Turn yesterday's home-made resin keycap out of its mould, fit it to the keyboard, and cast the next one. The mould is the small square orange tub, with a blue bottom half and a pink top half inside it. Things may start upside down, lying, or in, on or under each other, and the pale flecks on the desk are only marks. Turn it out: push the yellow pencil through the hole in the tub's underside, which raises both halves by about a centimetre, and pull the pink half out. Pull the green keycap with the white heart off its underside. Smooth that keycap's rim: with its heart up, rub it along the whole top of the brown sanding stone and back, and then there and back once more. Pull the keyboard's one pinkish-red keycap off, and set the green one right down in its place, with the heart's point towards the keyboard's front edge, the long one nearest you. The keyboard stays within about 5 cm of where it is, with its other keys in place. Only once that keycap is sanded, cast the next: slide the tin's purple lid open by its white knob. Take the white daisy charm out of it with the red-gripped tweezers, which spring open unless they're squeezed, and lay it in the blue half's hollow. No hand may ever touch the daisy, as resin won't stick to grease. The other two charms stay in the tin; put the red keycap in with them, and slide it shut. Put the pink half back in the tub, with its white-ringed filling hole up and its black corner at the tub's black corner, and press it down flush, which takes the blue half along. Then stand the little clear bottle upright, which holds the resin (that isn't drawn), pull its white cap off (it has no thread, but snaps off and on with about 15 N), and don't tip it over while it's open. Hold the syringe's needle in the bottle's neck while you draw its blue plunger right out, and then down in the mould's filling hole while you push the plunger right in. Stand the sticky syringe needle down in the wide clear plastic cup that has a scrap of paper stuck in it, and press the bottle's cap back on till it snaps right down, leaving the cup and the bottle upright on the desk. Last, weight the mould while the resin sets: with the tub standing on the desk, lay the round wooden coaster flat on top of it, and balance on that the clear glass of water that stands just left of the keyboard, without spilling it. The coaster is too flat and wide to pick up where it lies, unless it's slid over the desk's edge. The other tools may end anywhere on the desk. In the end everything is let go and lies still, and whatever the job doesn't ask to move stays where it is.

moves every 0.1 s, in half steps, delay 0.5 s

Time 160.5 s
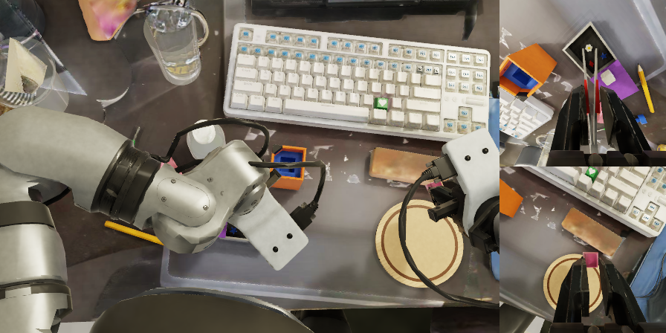C576 R556660283480587546592500539013e577608223 L495663278499600504426502432015e454607281

L500512502
L500514500
L500514500
L500514500
L500510502
L500506500
L502504500
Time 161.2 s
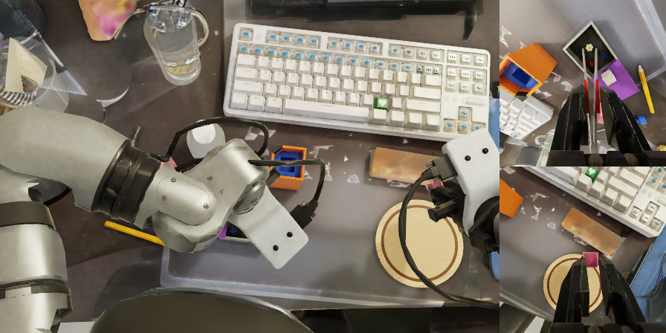C576 R556660283480587546592500539013e577608223 L495663279500600503427502432015e454608281

L502504500
L500504500
L500504500
L500504500
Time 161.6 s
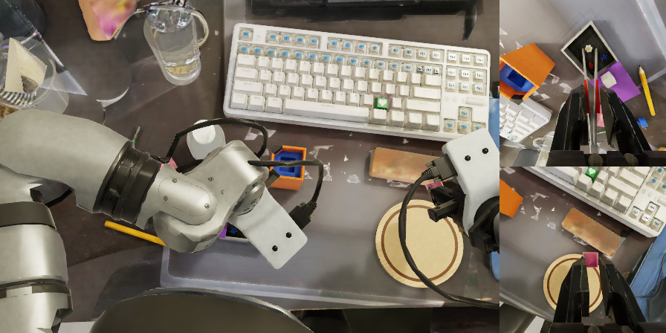C576 R556660283480587546592500539013e577608223 L495665279499600503427501432015e454609280

L500504500
L500504500
L500504500
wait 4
L502500502
L504502501
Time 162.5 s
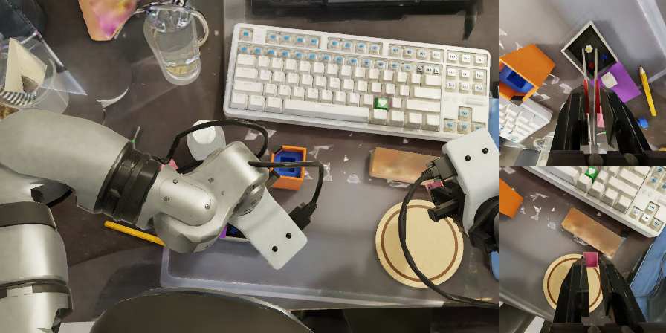C576 R556660283480587546592500539013e577608223 L495665279499600503427502432015e454609280

hold
hold
hold
hold
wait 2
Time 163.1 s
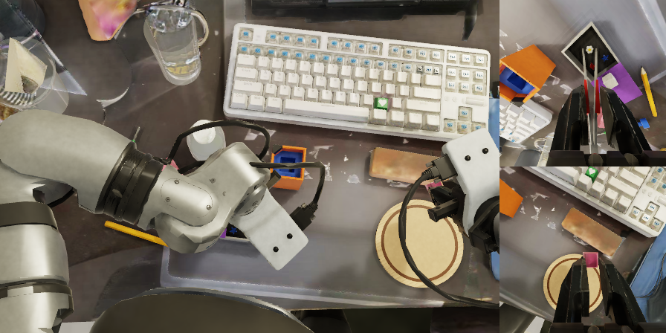C576 R556660283480587546592500539013e577608223 L495666279499600504426502432015e455609280

hold
hold
L500498500498500500493
L500500500498500500493
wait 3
L498498500500500500505
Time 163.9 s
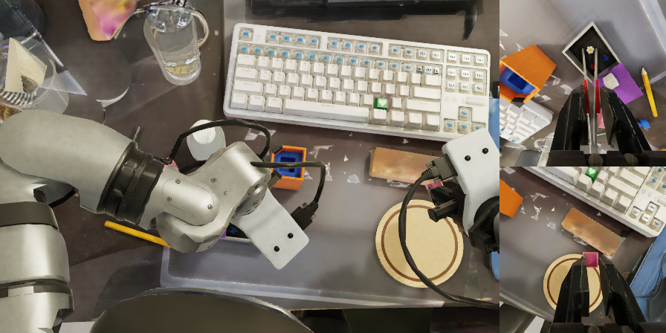C576 R556660283480587546592500539013e577608223 L495666279499600504427502432014e455609280

hold
hold
hold
hold
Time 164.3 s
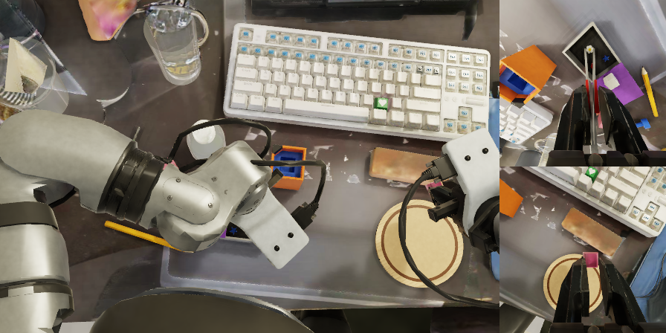C576 R556660283480587546592500539013e577608223 L495666279499600503426502432012e455609281

L500490500
L500482500
L500458498
L500436498
L500452498
L501478496
L501496496
hold
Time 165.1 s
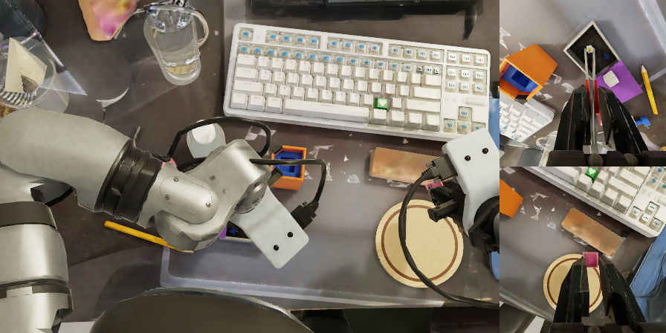C576 R556660283480587546592500539013e577608223 L495664279499600504426502433012e454608281

hold
L511466521498486498500
L525432543497474496500
L533430556497466494500
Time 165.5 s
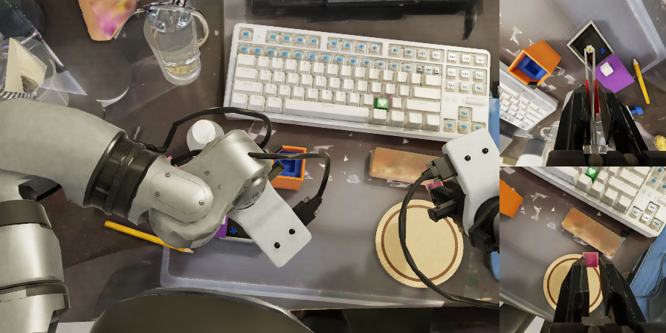C576 R556660283480587546592500539013e577608223 L495657279499600504426502433012e454603281

L530452548493468493500
L522470539493474495500e518470499
L515480530497482496500e512468498
L512494525498486498500
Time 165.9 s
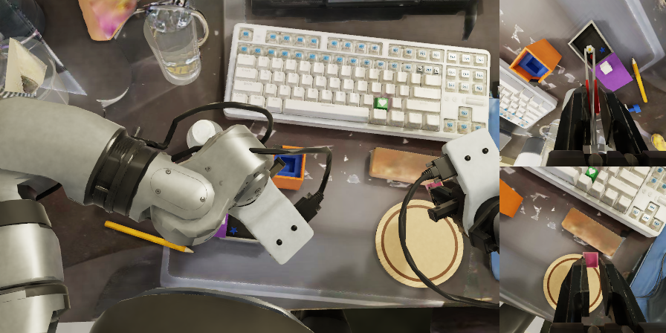C576 R556660283480587546592500539013e577608223 L495656279499600503427501432012e454603281

L509510519496486499500
L512508523498486498500
L509508521498488498500
L509506519498488498500
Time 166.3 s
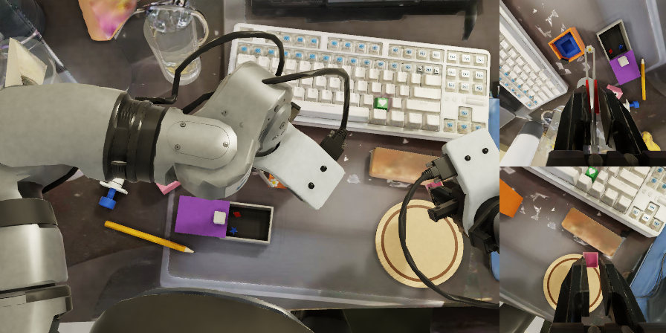C576 R556660283480587546592500539013e577608223 L501645289502600502441503419012e458597281

L507506517500490498500
L507506517500490498500e510492498
L507506517500490498500e510490498
L504504512498492500500
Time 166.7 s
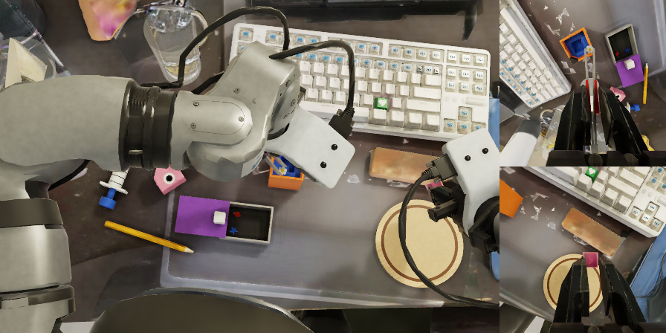C576 R556660283480587546592500539013e577608223 L503646292502600500447501415012e460595281

L501502506
L501498504
L501498504
L501498504
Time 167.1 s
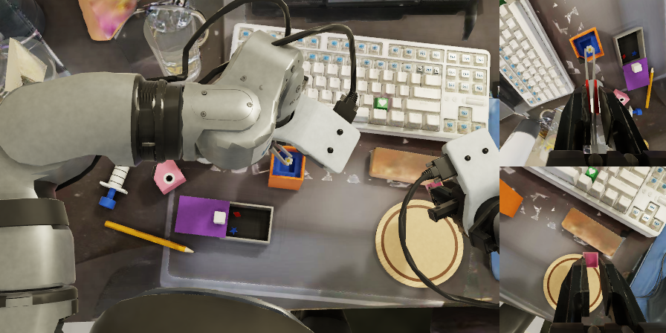C576 R556660283480587546592500539013e577608223 L504647295504600500452502412012e462595281

L501498504
L501498504
L501498504
L501498504
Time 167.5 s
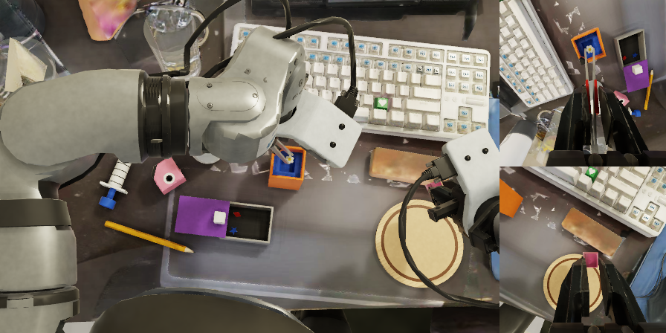C576 R556660283480587546592500539013e577608223 L505647295503600499454501411012e463595281

L501498504
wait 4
L498508498
L495518497
L495518497
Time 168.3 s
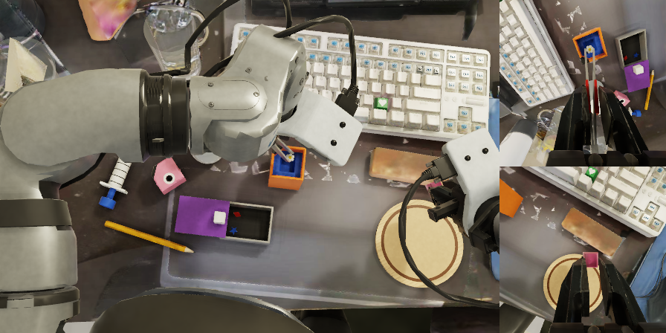C576 R556660283480587546592500539013e577608223 L505647296503600499455501411012e463595281

L495518497
L498518498
L498518498
L498518498
L498518498
L498516500
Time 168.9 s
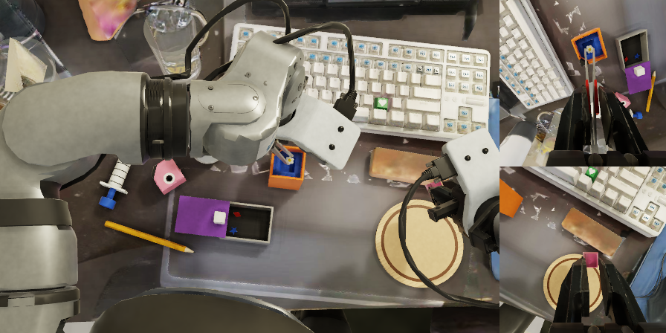C576 R556660283480587546592500539013e577608223 L505649295504600499454501411012e463596281

L500510500
L500506500
L498504502
L498504502
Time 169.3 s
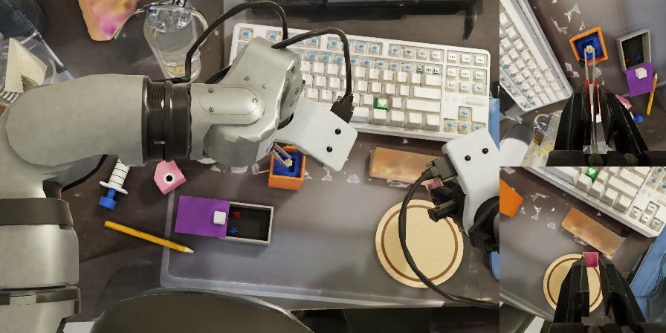C576 R556660283480587546592500539013e577608223 L504652295504600499455501411012e463597282

hold
hold
hold
hold
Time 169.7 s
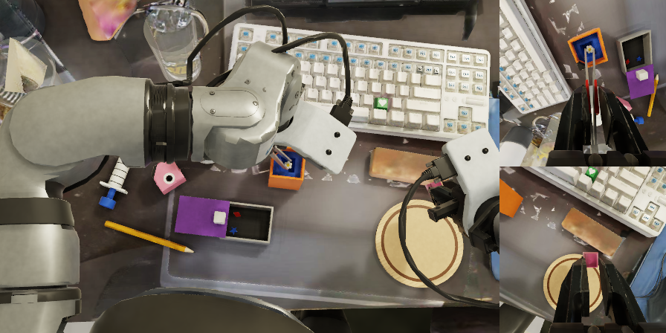C576 R556660283480587546592500539013e577608223 L504653295504600499455500411012e463598282

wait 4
L500500500500502498509
hold
hold
hold
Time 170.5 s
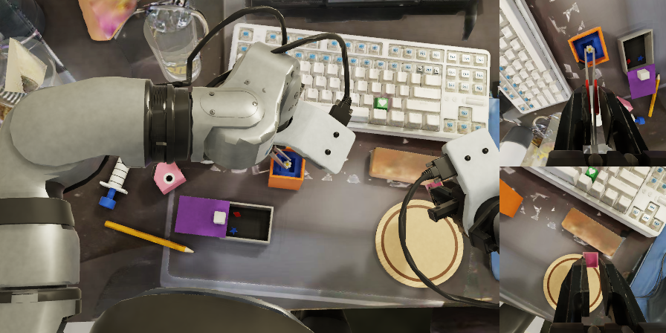C576 R556660283480587546592500539013e577608223 L504654295503600499455501411012e463599282

hold
hold
hold
hold
hold
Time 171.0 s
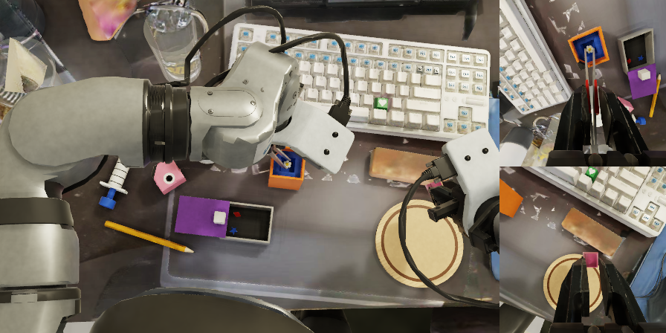C576 R556660283480587546592500539013e577608223 L504654295504600499454501411012e462598282

L500474500
L500450500
L500456498
L501482494
L499498494
L499498496
L499498496
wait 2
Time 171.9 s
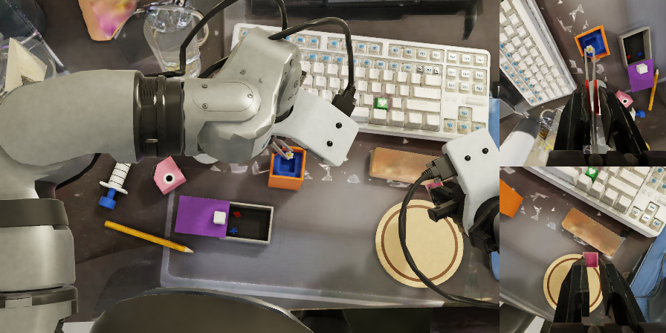C576 R556660283480587546592500539013e577608223 L504648296505600501453503412012e462595281

hold
hold
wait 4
L500510500
L500518500
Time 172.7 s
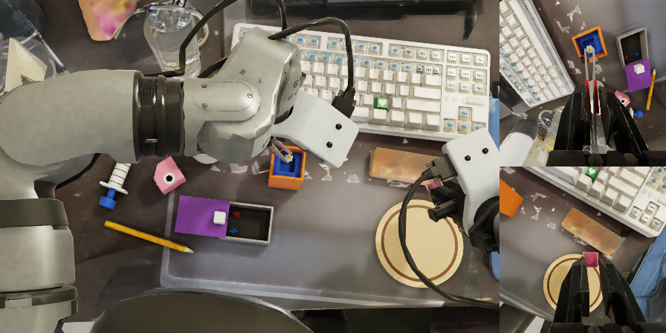C576 R556660283480587546592500539013e577608223 L504648296504600500453502412012e462595281

L500518500
L500518498
L500520498
L500522498
L500522498
L500520500
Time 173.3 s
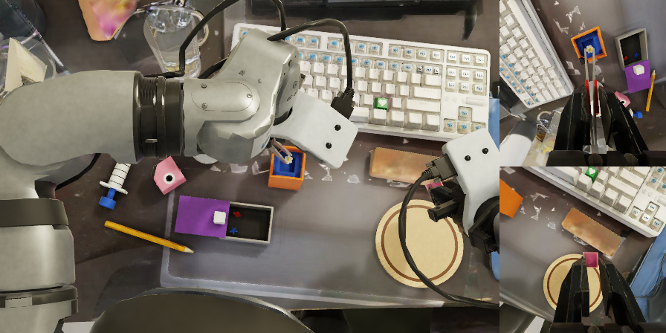C576 R556660283480587546592500539013e577608223 L504648296504600499454501411012e462595281

L500520502
L498514502
L498508502
L498506502
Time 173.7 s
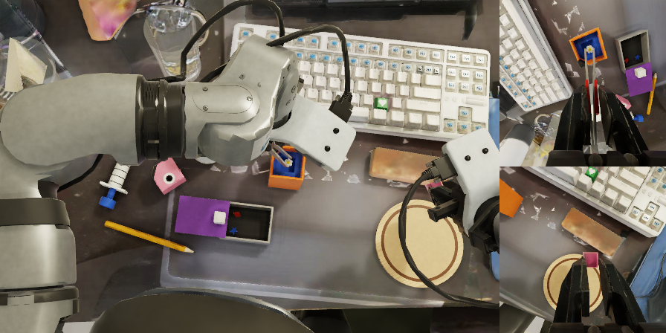C576 R556660283480587546592500539013e577608223 L504651295505600498454501411012e462597282

L498506502
L498506502
L498506502
L498506502
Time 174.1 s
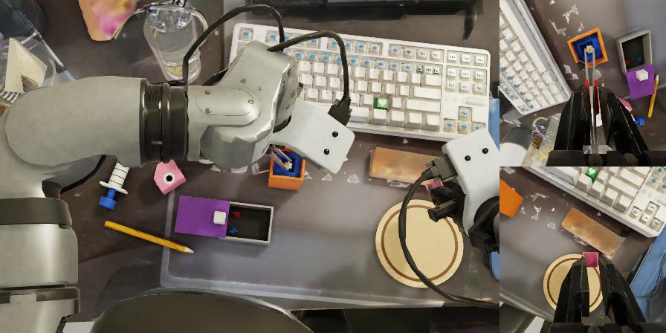C576 R556660283480587546592500539013e577608223 L504653295505600498454501411012e462599282

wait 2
L500502500502502500514
hold
L500502500500502500496
L500500500500500500490
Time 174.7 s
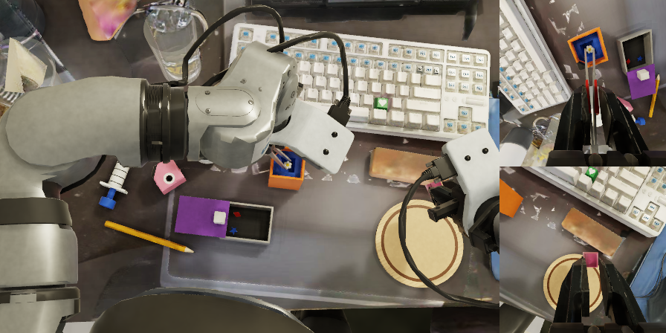C576 R556660283480587546592500539013e577608223 L504654295505600499454501411012e462599282

L500500500500500500494
hold
hold
hold
